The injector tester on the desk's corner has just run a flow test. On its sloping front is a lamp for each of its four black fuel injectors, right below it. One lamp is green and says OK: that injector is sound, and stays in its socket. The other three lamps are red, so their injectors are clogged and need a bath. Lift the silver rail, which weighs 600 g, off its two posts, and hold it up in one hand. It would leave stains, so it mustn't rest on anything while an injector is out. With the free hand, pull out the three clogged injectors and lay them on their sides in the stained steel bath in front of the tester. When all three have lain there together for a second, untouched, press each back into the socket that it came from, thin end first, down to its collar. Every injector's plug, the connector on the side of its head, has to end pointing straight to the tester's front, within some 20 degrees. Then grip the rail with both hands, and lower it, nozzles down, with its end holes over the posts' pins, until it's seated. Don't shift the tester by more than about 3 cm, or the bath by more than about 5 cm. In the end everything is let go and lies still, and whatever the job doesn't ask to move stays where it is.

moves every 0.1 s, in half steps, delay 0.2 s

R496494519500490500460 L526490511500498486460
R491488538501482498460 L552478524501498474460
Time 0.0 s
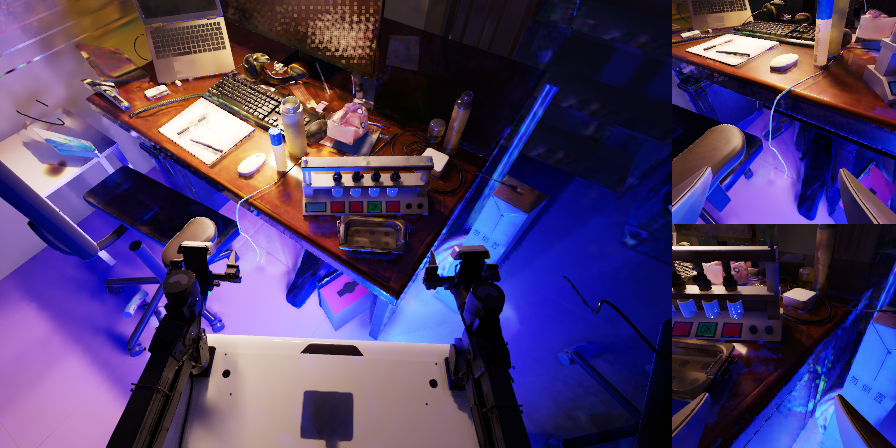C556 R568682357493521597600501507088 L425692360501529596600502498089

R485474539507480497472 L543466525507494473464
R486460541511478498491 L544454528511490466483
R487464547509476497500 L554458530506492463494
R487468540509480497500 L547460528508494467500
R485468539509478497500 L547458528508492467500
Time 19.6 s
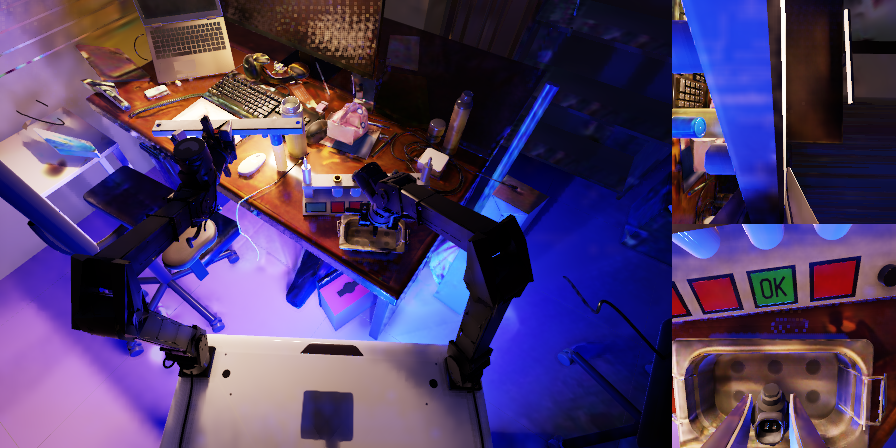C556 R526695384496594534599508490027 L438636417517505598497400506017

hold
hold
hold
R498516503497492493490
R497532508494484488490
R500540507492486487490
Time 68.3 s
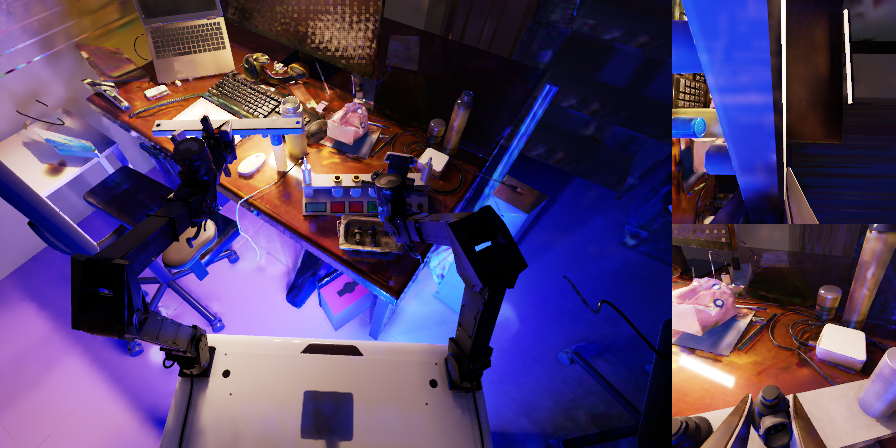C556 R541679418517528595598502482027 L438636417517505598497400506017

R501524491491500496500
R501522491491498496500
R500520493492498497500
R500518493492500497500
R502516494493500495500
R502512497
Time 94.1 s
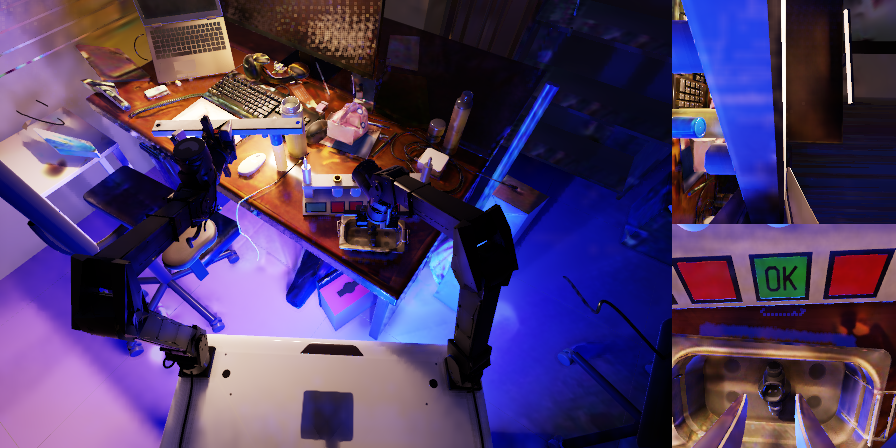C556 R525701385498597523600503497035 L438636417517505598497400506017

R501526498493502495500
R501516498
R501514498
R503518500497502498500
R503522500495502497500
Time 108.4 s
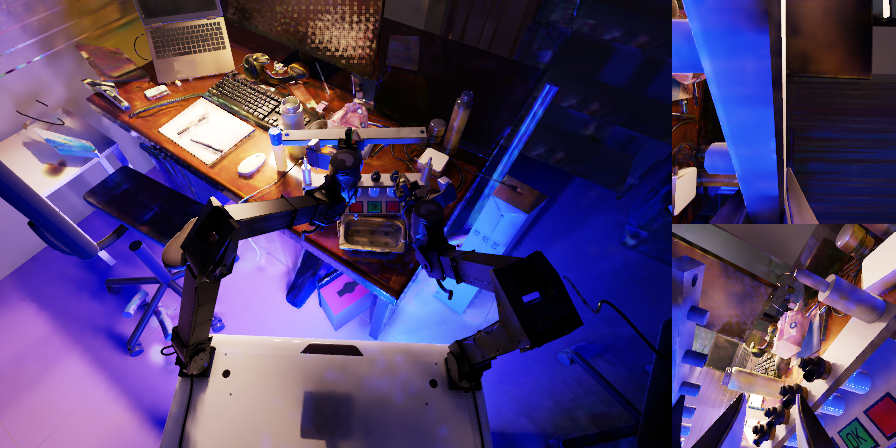C556 R544670399489509599538592496036 L513647419516504599496400505017

R510446507518502523500 L519518497
R510446507518502523500 L510518500
R510446507518502523500 L509526501
R508448506518502520500 L510526500
R508448506519502518500 L512520496
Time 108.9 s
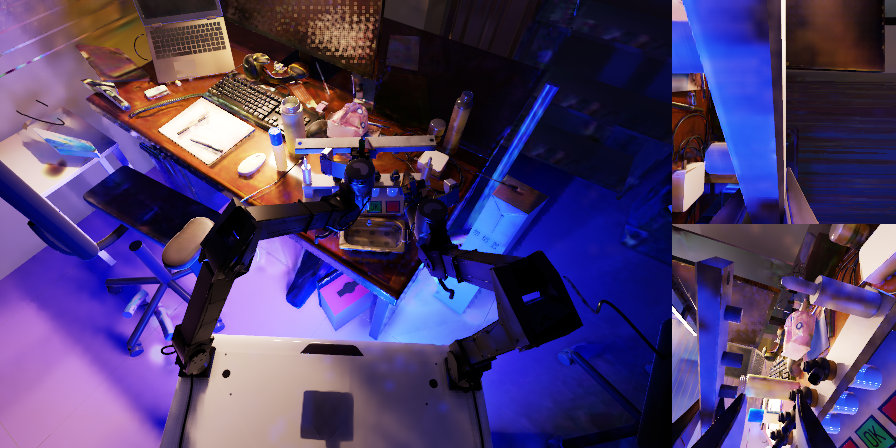C556 R545670400489508599524597495036 L519654419516505599497400505017

R508448506517502517500 L509514497
R508448506519502515500 L509514497
R507450505518502513500 L507510497
R510446507518502523500 L504504498
R516446509519502535500
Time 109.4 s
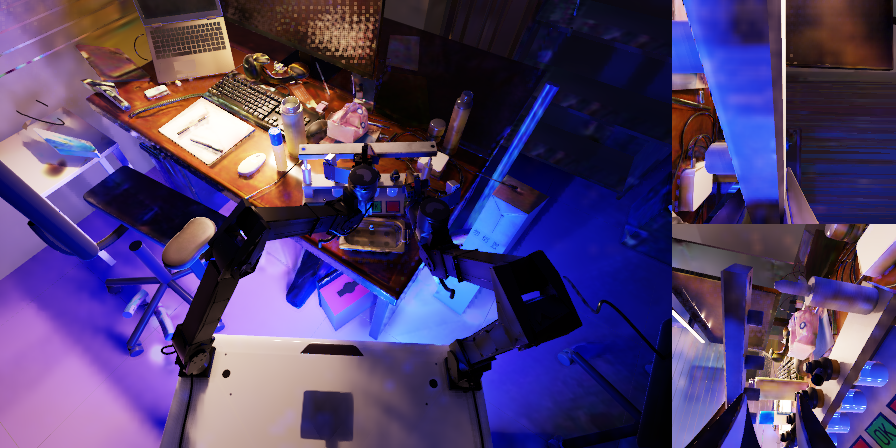C556 R546670400489507599517598495036 L520658419516505599497400505017

R514446507519502533500
R509446504518502520500
R505448503519502511500
R505448503519502508500
R505448503518502505500
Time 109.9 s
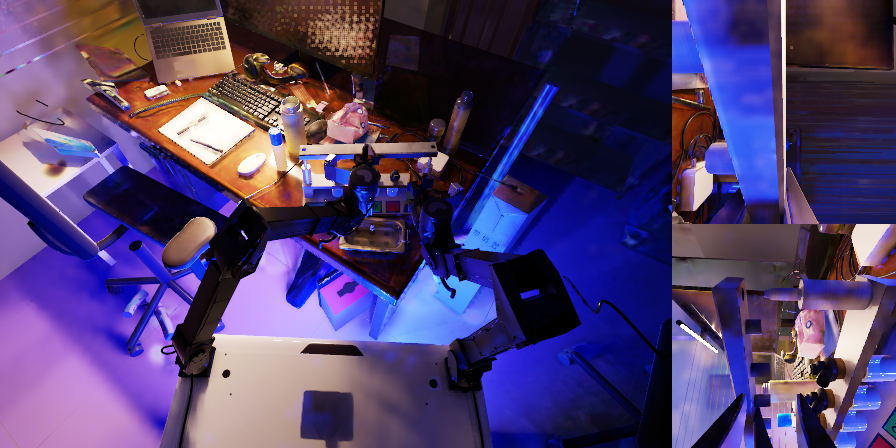C556 R547670401489505599503600495036 L521657419516504599497400505017

R505448503518502505500
R505456503515502506500
R503474502509502504500
R503486500
R503492500
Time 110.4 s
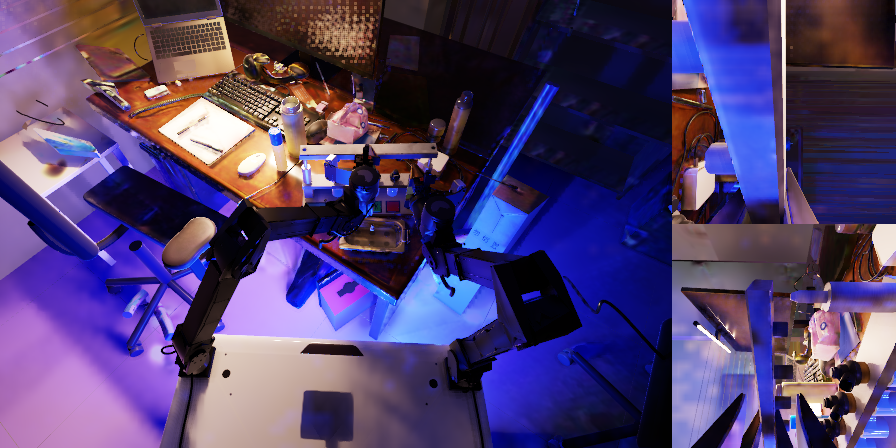C556 R547665402489498599501600502036 L521658418516505599498400506017

R502496501
hold
hold
hold
hold
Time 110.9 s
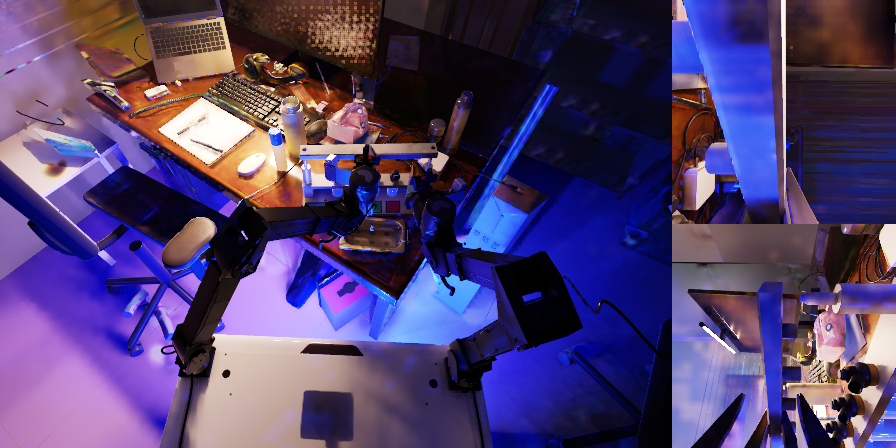C556 R548664402490497599500600503036 L521658418516505599498400506017

R502502518498500499520 L501502498
R501502537497500498520 L501504498
R497504542497498498510 L501506498498498499490
R495508535 L501508498
R495508528 L503508500
R497506515 L503510500
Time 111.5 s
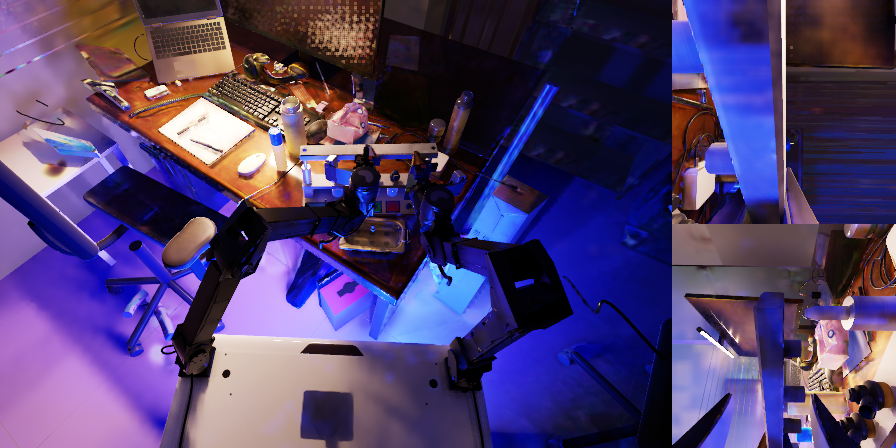C556 R548664409491498600500600502054 L521658418516505599497400506017

R496504512 L502508501
R495504514 L500506500
R494506515 L500506500
R495506514 L500506500
R497506515 L500506500
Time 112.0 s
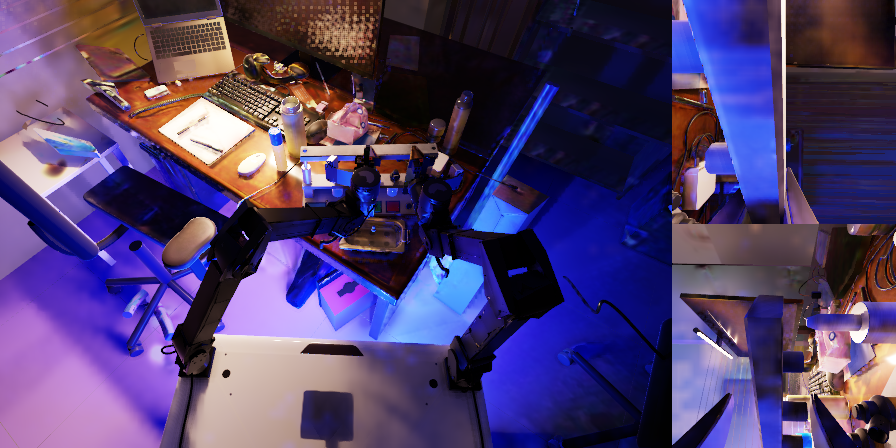C556 R548664413491498600501600502054 L521658418515505599497400506017

R497506515 L500504500
R496506509
R496504502
R497504500
R497504500
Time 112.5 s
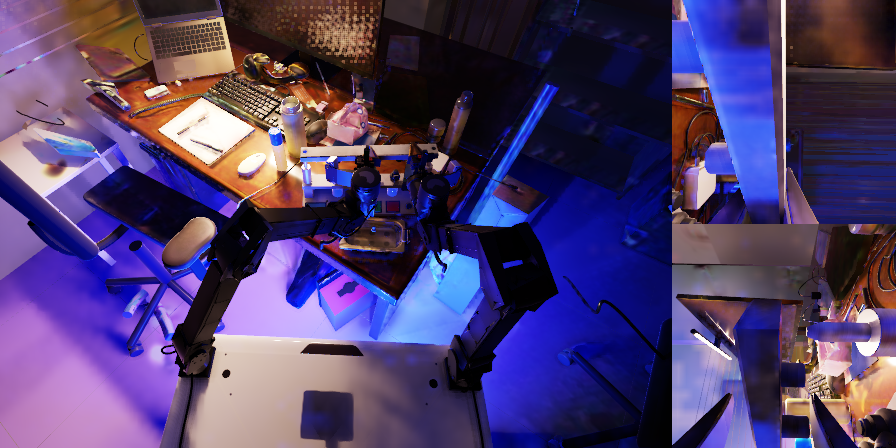C556 R548664416491498600501600502054 L521658418515506599497400506017

R496504499
R497504500
hold
hold
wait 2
R500500500500500500460
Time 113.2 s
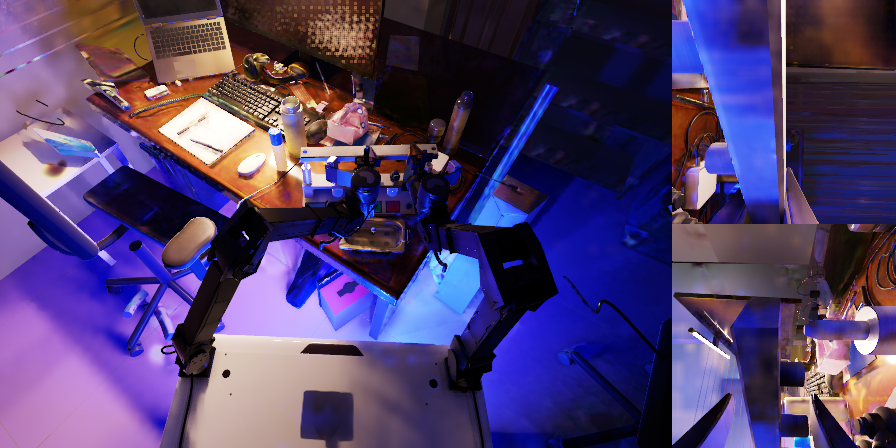C556 R547665416490499599501600501054 L521659418515506599497400506017

R500500500500500500460
R500500500500500500460
R500500500500500500479
R501502498500500500483
R501502498500500500483
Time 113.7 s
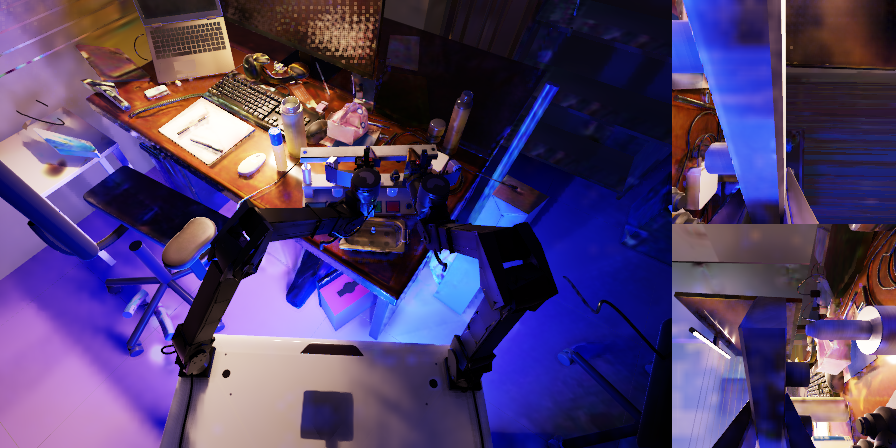C556 R547664416490499599501600502017 L521659418515506599497400506017

R501502498500500500483
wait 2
R500506500 L500504500
R500514500 L500508500
R500518500 L500514500
R500520500 L500516500
R500520500 L500516500
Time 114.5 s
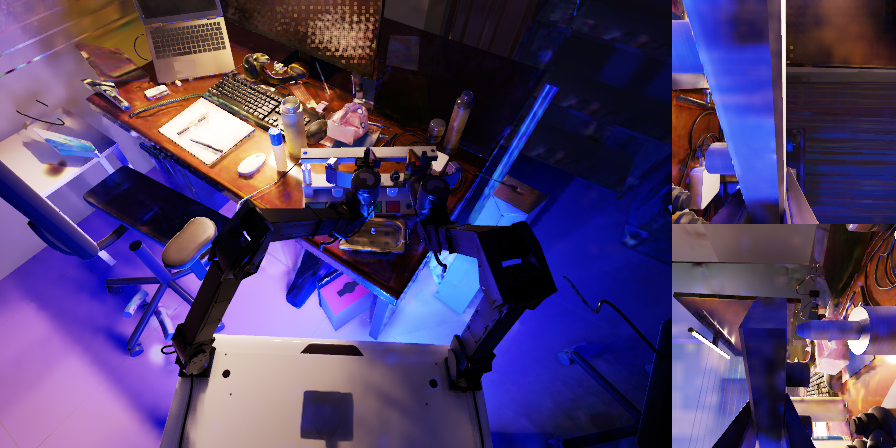C556 R547666416490499599500600501017 L521661418516506599498400507017

R499522502 L500518500
R497520500 L500520500
R498520499 L498520499
R500514500 L498516499
R500512500 L500514500
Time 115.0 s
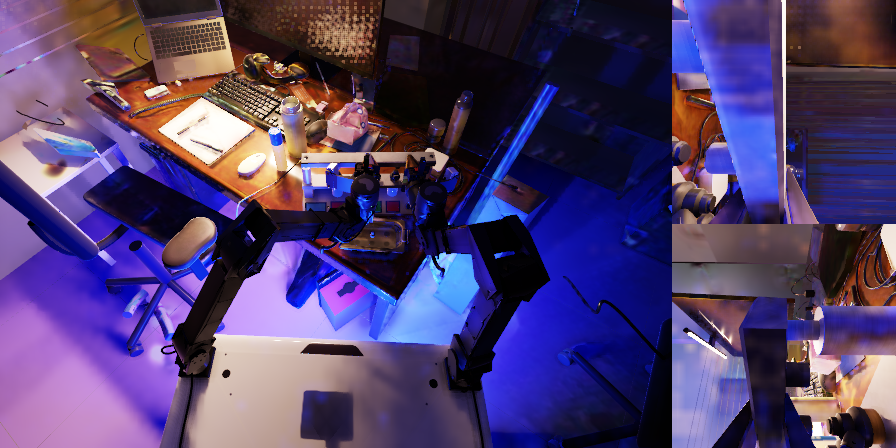C556 R547671416490499599501600501017 L521666418516506599498400507017

R500512500 L500514500
R500512500 L500516500
R497510500 L498512499
R497504500 L498506499
L498504499
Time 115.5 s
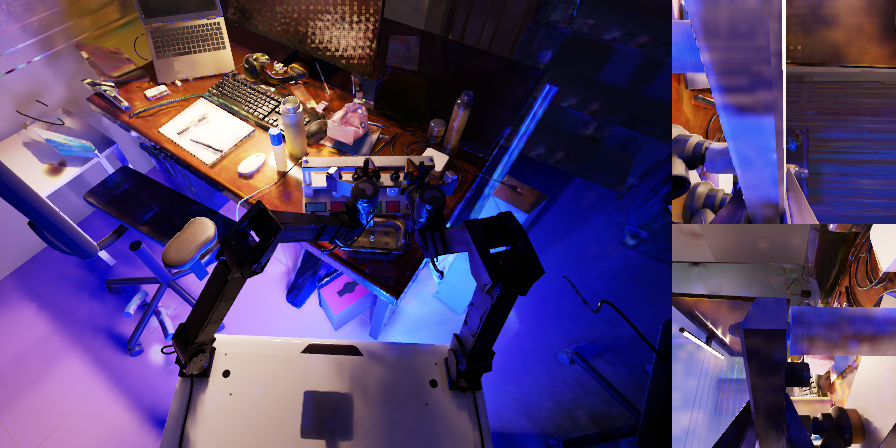C556 R547674416490499599501600501017 L521669418516506599498400506017

L498504499
L498504499
L498504499
L500504500
hold
hold
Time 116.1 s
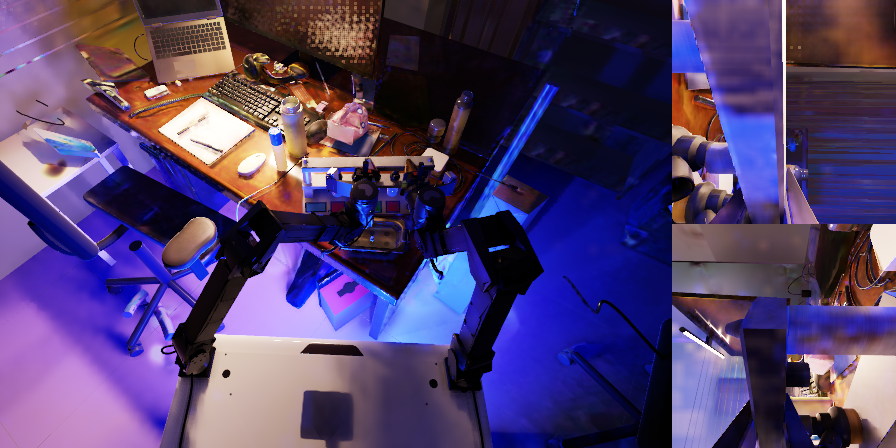C556 R547674416490498599501600502017 L521669418516505599498400506017

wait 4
R502498501499502502514 L500500500500500500514
R502494501499502502512 L500496500500500500513
R503494500500502500509 L500498500499500504510
R498490499 L500508500496502509500
R500488478 L499506480496502509500
R501486460 L496504461498502510500
R503482451 L495504448498500510500
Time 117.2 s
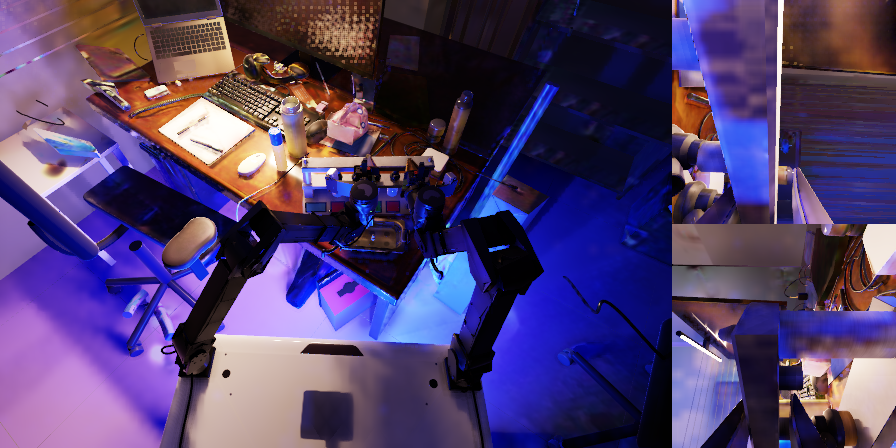C556 R548675414491501600501600500027 L520667417515504599493400505030

R502484455 L495502451498500510500
R502486462 L494502459498500510500
R499486470 L496502468498502510500
R498486474 L493520478496500517500
R498488479 L491536484492500521500
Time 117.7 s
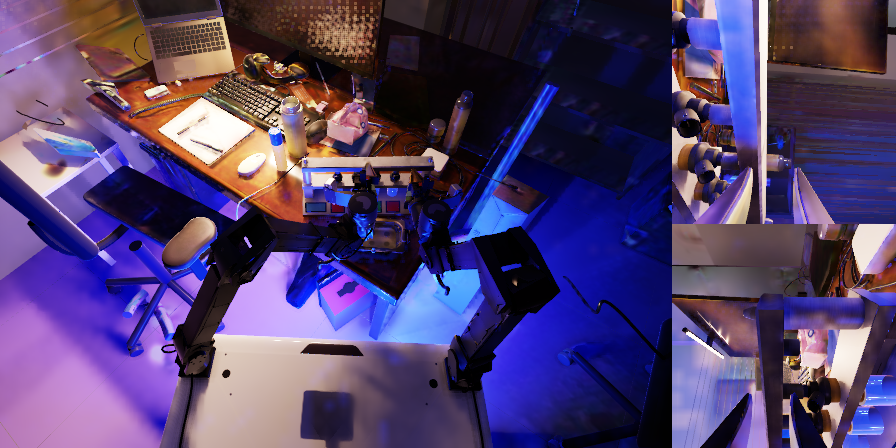C556 R549674404491500600501600500027 L520662406516500599488401502030

R500490483 L493534485492500521500
R499490484 L496528485494500520500
R499490484 L496528485494500520500
R498490482 L495530487494500520500
R499490487 L494532491492498521500
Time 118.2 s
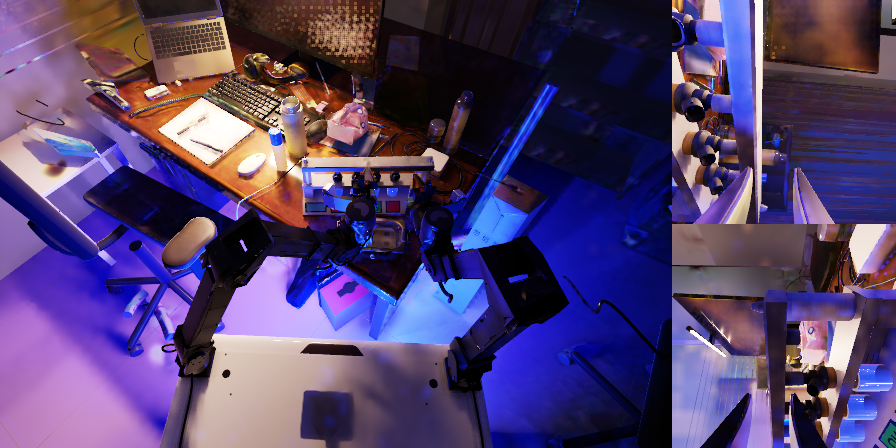C556 R549674400491500600501600500027 L519662402516500599488401502030

R497490493 L495532497492498521500
R497490498 L497532500492500521500
R497492498 L497532500492500521500
R498492499 L497532500492500521500
R498492499 L498526503494500515500
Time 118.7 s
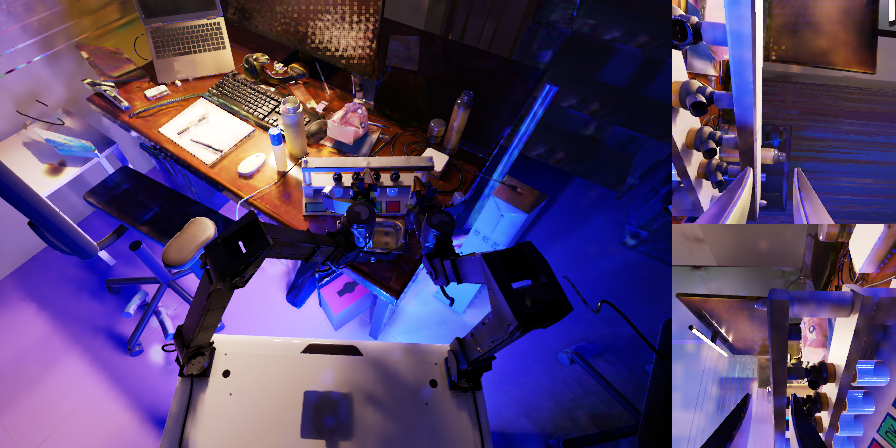C556 R550673399491499600500600501027 L519663401516501599490401503030

R497494500 L498516503496500509500
R497496500 L499510502498500506500
R497496500 L501506498
R497498500 L501504498
hold
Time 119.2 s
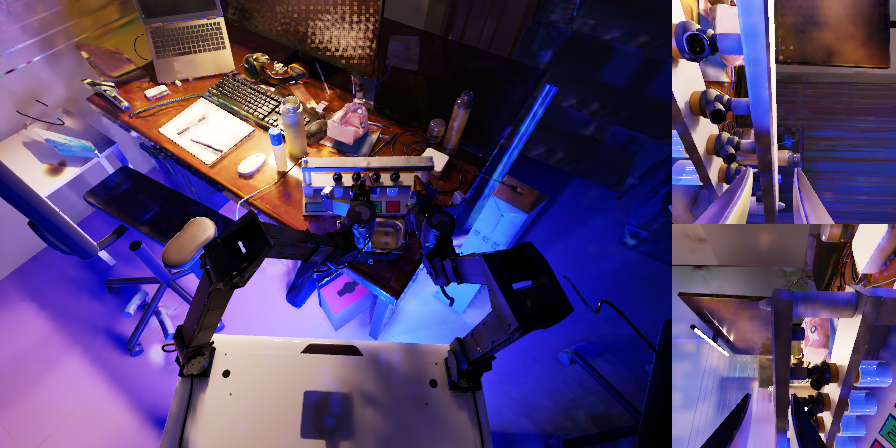C556 R550672399491499600501600501027 L518666401515505599497400505030

hold
hold
hold
hold
hold
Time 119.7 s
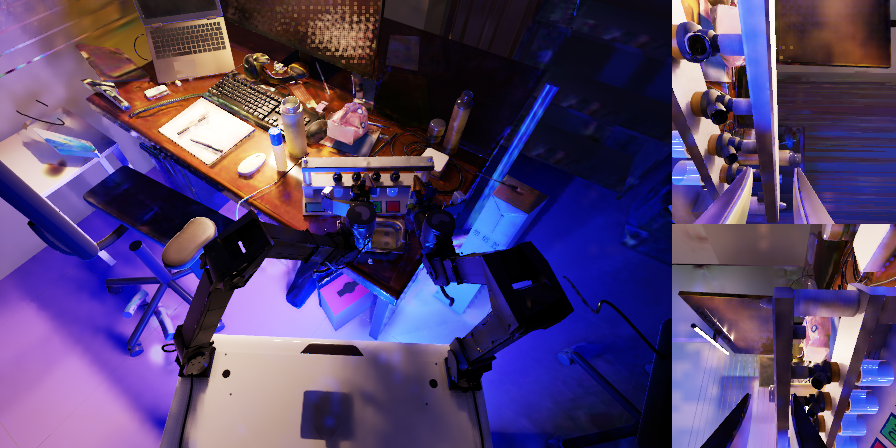C556 R549672399491498600501600502027 L518666401515505599497400505030

hold
hold
hold
hold
hold
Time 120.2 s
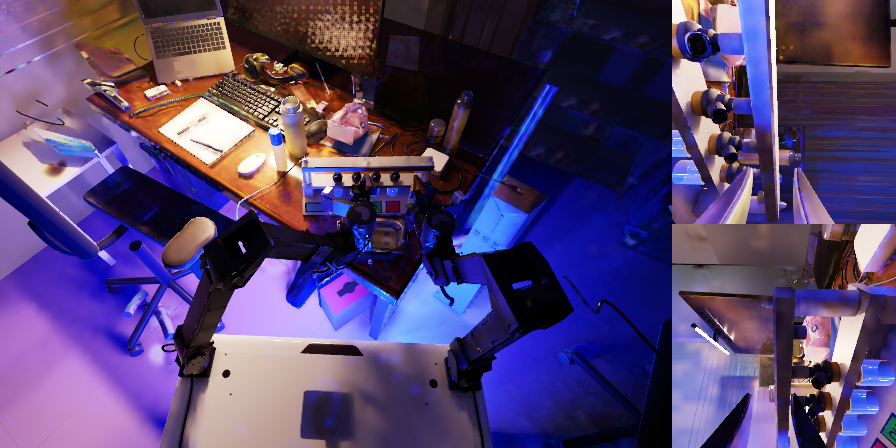C556 R549672399491498600501600502027 L518666401515505599497400505030

hold
hold
hold
hold
hold
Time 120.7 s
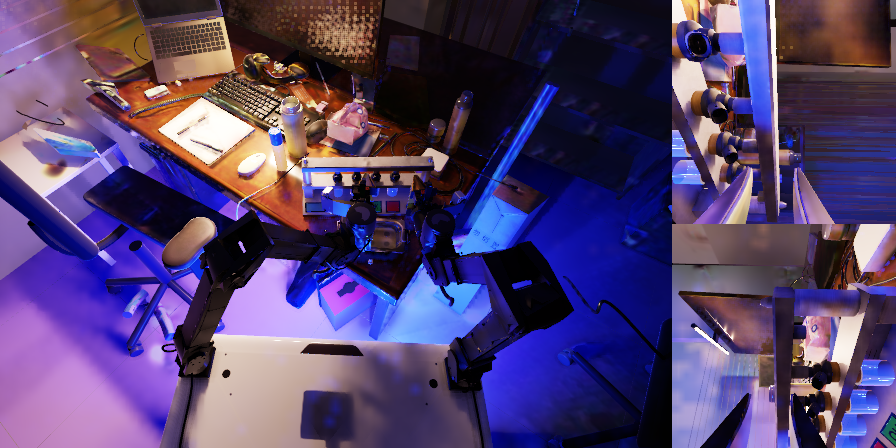C556 R549672399491498600501600502027 L518666401515505599497400505030

done
